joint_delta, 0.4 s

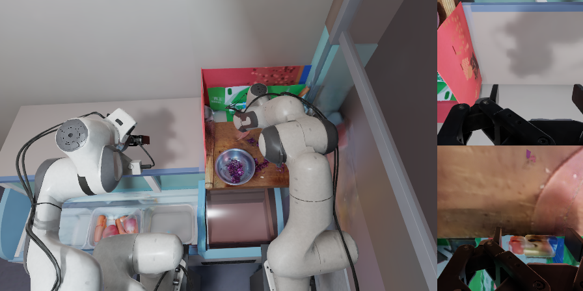R joints 9 44 0 -100 -8 158 13, 711 -150 17, 24 -1 -97, -2 100 -1, 78. L joints 3 -64 9 -160 4 126 4, 345 314 405, 48 0 -88, -3 100 -2, 87. Camera -102 -1 1136, 51 2 -86, 0 -100 -2

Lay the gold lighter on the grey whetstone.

R486521513525502509478501 L500500500500500500500501
